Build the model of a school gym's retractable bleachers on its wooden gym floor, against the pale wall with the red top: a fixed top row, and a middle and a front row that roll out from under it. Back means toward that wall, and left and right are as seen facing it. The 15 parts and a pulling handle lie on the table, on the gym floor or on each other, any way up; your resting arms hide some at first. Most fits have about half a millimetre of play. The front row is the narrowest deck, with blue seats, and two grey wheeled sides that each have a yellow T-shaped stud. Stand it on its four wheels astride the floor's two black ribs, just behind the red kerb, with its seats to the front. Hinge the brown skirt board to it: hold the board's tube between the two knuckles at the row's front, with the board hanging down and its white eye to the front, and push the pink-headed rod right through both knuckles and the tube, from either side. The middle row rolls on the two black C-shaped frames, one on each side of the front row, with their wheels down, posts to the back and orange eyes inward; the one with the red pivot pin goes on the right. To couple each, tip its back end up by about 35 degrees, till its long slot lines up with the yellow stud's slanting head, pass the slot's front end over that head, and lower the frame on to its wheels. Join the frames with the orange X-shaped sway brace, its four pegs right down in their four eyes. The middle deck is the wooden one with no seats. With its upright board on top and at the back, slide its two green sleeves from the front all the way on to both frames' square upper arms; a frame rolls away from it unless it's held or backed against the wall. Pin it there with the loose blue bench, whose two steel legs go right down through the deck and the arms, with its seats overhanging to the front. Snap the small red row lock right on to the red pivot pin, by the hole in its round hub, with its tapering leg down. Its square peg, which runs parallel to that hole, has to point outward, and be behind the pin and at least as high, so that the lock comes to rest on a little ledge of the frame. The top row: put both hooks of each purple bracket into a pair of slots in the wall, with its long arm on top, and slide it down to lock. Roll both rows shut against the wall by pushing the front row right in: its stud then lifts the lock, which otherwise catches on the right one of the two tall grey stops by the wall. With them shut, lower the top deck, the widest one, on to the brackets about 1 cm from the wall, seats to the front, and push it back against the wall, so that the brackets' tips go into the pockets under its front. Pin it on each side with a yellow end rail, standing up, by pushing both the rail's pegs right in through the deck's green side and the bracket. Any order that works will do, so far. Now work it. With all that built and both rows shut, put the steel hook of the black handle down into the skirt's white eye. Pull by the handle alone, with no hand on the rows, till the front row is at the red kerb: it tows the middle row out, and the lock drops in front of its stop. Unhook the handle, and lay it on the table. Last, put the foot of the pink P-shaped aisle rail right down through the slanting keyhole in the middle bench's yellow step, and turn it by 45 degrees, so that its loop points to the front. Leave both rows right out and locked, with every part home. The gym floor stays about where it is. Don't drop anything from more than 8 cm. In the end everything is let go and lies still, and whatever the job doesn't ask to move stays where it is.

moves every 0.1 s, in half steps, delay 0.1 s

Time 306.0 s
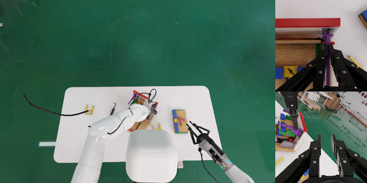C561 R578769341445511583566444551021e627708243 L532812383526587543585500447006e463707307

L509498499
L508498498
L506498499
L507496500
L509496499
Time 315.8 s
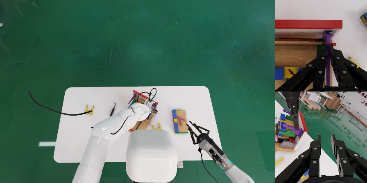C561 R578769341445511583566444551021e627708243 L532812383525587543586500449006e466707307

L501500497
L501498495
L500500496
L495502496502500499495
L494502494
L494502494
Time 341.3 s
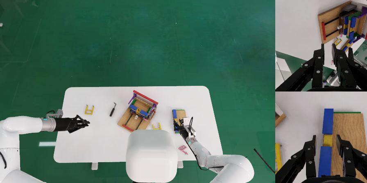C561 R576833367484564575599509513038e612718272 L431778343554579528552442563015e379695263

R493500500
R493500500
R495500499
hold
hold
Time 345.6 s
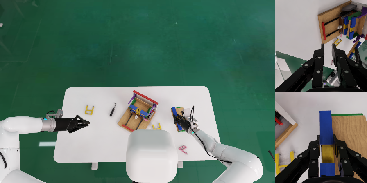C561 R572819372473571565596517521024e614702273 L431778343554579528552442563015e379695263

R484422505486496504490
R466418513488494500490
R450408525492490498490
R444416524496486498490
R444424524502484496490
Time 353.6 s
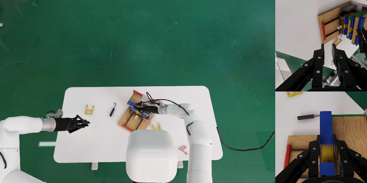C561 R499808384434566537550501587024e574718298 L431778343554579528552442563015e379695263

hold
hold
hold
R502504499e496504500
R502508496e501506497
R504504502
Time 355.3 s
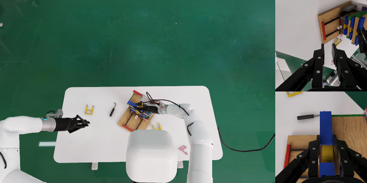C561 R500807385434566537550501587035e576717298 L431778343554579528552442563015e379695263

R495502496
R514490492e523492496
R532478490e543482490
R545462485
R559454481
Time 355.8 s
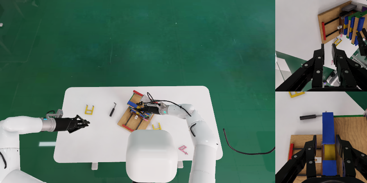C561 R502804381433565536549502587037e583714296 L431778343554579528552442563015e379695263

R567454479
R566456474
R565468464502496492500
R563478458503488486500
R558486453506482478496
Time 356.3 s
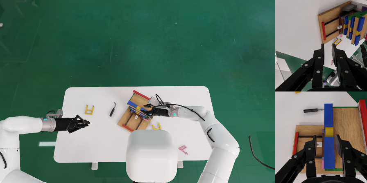C561 R517795370436570533544497590037e598703289 L431778343554579528552442563015e379695263

R555496448506480475500
R550502451507478473492
R552512455508476470494
R544518457508474470492
R542522461508474470495
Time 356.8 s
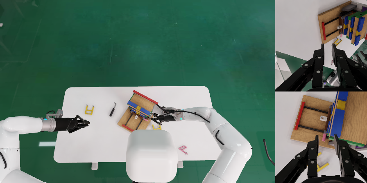C561 R528798359448581526524484596027e602693287 L431778343554579528552442563015e379695263

R542530465508474470493
R539534472508474470495
R536542474508474470500
R535548477508472470500
R531556482506474471500
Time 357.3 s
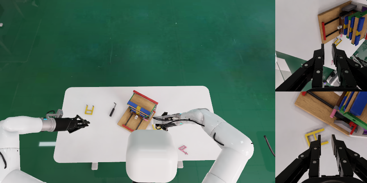C561 R541810351469592522493474596021e599688289 L431778343554579528552442563015e379695263

R527562486505476474500
R510538489502484485500e482510513
R509544492502486487500
R514556496502486485500
R511548491500490488500
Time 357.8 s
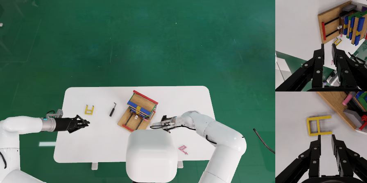C561 R546821351480595523477473593021e594690292 L431778343554579528552442563015e379695263

R501538497499494494500
R502540503500496496500
R502540499
R501534495498498497500
R502526496
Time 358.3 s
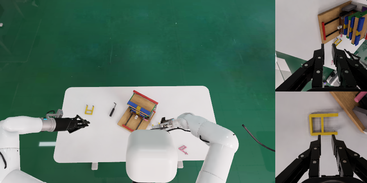C561 R546829352482596522473473593021e591695295 L431778343554579528552442563015e379695263

R499522498
R500520500
R497518499
R495518499
R495518499
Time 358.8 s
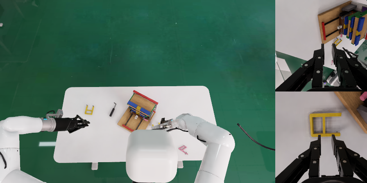C561 R546833353483596522473474593021e589698296 L431778343554579528552442563015e379695263

R496514498
R496506498
R496502498
R499502498
hold
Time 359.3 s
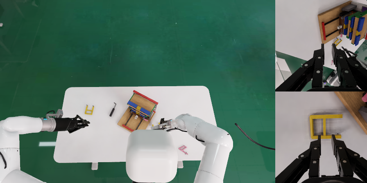C561 R545834353483596522473474593021e588700296 L431778343554579528552442563015e379695263

hold
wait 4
R498526504502498499500
R493550509
R489554502
R486544499
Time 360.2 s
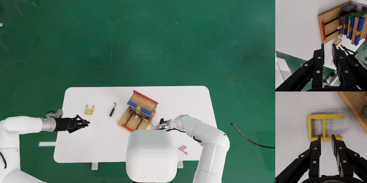C561 R545842354483596523472473592021e585705297 L431778343554579528552442563015e379695263

R487528501
R492520502
R493516504
R495514503
R493508500
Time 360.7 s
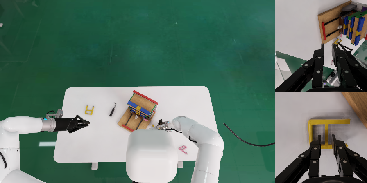C561 R544847355483596522472473592020e583710297 L431778343554579528552442563015e379695263

R496504500
R498500504502500499480
R498500504502500499480
R497498502501500502490
R498498501501500502495
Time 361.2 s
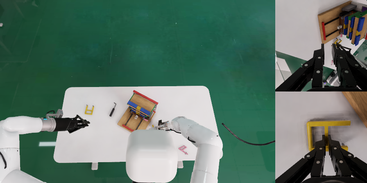C561 R543847355483596523472473592006e582710297 L431778343554579528552442563015e379695263

R503500501500500500495
R503500501500500500495
R503488501
R502478499
R507460503
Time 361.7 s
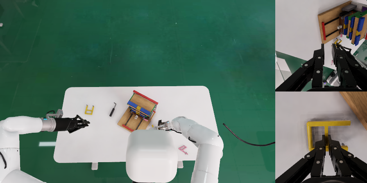C561 R543845354482596523472473592006e583709297 L431778343554579528552442563015e379695263

R508450502
R506466506
R507486508
R505498501
R504500500
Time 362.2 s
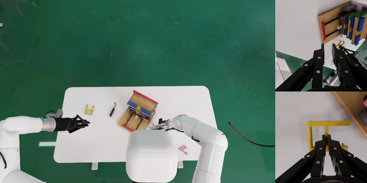C561 R543839355482596523472473592006e585704297 L431778343554579528552442563015e379695263

R504500500
R504500500
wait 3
R501484497 L505498501496494498500
R502468496 L509496504493486492500
R503444498 L522494506487480487500
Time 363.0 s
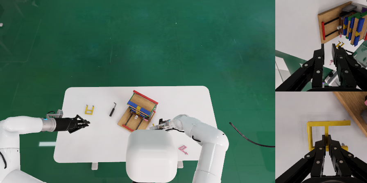C561 R543837353482596522472473592006e586701297 L432778343555578529547442567015e379695263

R502430496 L530496503481474483500
R501422497502502503495 L540498504479474485500
R499420498501504506495 L548496506481476483500
R501422497501508509495 L553494508480478482500
R496422498500508512495 L555494507480478482500
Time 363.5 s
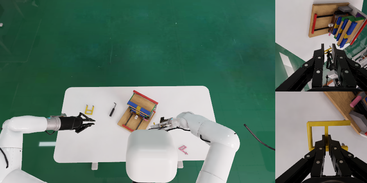C561 R543819351479595522475473593006e592689293 L442776345560575528520452585015e379696264

R497424495500508512495 L559494509478478483500
R497424495500508512495 L559494509477480481500
R495422496499508514495 L562494510477480481500
R495422499499510517495 L561496508475478482500
R495424499498512520495 L562494507476480484500
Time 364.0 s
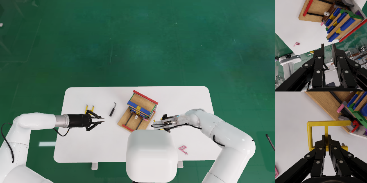C561 R541801348470593522484472595006e601681286 L457774347567570526493470595015e382696269

R496424500498512520495 L562492507476480484500
R494426506497516523495 L563492509476480484500
R489426509498518527495 L562492507476480484500
R487434517496518533495e537524469 L562492507474482483500
R488440523495520535495 L562494507474482483500
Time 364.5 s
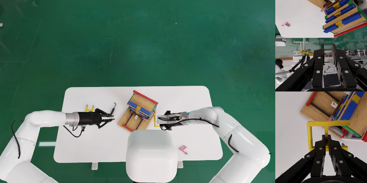C561 R537782349452584525501472596006e609681279 L473772350572565524471496596015e385697274

R483464531493522535495 L561494508475480485500
R477476539493520535495 L561494505475482485500
R458492539495516526495 L560492506475482485500
R445506533494512517495 L558494507473480486500
R441506519496504509495 L557492506473482486500
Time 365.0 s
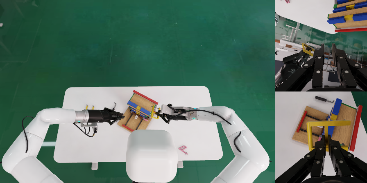C561 R529775359437571530522479595006e611689278 L487770352576560523454524586015e389697279

R448504510 L557492506473482486500
R469504502 L555492507473480486500
R487502498 L554492505473482486500
L551492504473482486500
L545494506474482488500
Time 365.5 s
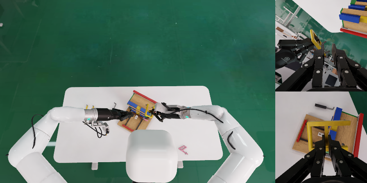C561 R522776360436570530522480595006e608690281 L501768354580556523445551566015e392697284

L529498501484490493500
L524498502485492495500
L525496503481488492500
L526494505484488493500e507508508
L517496501491494496500e504510502
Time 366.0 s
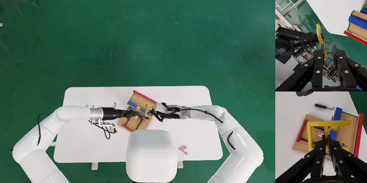C561 R522776360436570530523480595006e608690281 L508766355581554523443565549015e395697287

L513500499491494496500
L512502500485490495500
L514500501487490494500
L517498501487492494500
L514500501485490495500
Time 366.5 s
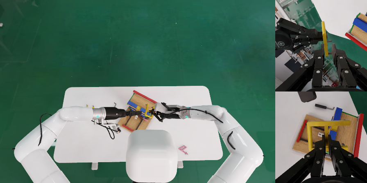C561 R522776360436570530523480595006e608690281 L511766355582553523442572538015e396698288

L510502501483488494500
L505498501491494496500
hold
hold
hold
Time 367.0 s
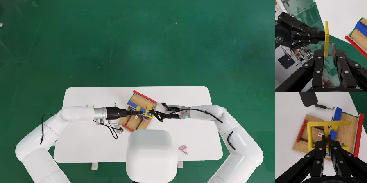C561 R522776360436570530523480595006e608690281 L512766355582553523443576530015e397698289

hold
L514508503500500500506
L523514507500500500506
L525518506
L521516504
L518514503
L513512502
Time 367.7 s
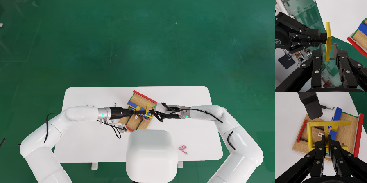C561 R522776360436570530523480595006e608690281 L517769357582552523443576530021e400700291

L509512504
L509512504
L511510503
L511508503
L505508501
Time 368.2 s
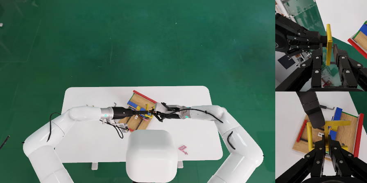C561 R522776360436570530523480595006e608690281 L520771358582552523443576530021e402701293

L503506501
L500504500500500500479
L500504500500500500479
L500502500500500500489
L502498499500500500493
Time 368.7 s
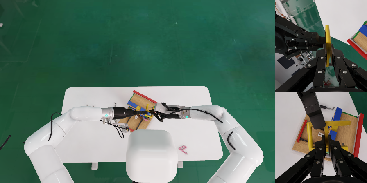C561 R522776360436570530523480595006e608690281 L520772358582553523442576530008e402701293

L502500499500500500493
L502500499500500500493
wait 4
R500500500500500500514
R500500500500500500510
R502500499500500500507
hold
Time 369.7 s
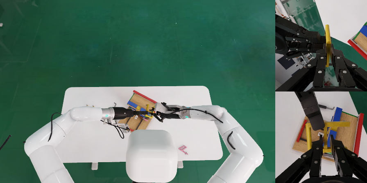C561 R522776360436570530523480595015e609689280 L520772357582553523443576530008e402701293

R511488496
R522476489
R537458487
R546448487
R544464495497512511500 L493484500502500499493
